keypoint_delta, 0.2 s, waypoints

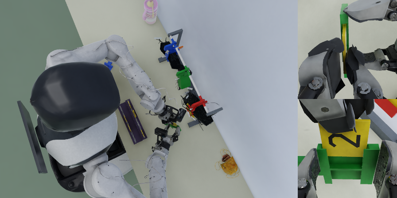R 156 1235 154, 44 14 88, 84 -42 -35, 60. L 142 1202 175, 52 77 -38, -46 -13 -88, 2. Camera 1330, 1 97 25, 100 -1 0

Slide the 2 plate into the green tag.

R500500500534483485466517514 L501510499503498503499497495
